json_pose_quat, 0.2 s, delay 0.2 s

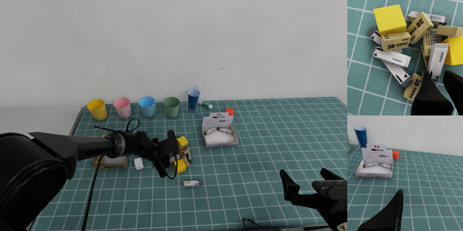R 177 -318 177, 93 -10 -35, -5 -99 15, 100. L 298 60 26, 15 -40 -90, -97 -24 -6, 27. Camera 25 49 603, 66 -3 -75, -3 -100 1
{"right": {"position": [0.177, -0.318, 0.177], "rotation": [0.075, 0.821, 0.022, 0.565], "gripper": 0.100}, "left": {"position": [0.298, 0.060, 0.026], "rotation": [0.112, 0.764, -0.607, 0.188], "gripper": 0.027}}

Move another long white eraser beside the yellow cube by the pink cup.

{"right": {"position": [0.177, -0.318, 0.178]}, "left": {"position": [0.302, 0.054, 0.028], "rotation": [0.108, 0.760, -0.610, 0.196], "gripper": 0.026}}
